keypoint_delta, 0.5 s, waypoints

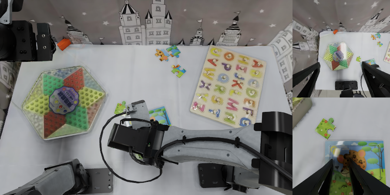R -13 664 141, -16 88 44, 95 2 31, 39. L -244 370 251, -2 88 47, 100 0 5, 98. Camera 684, 1 94 35, 100 -1 0

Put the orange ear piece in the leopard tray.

R494493500495491512487494509 L500500500
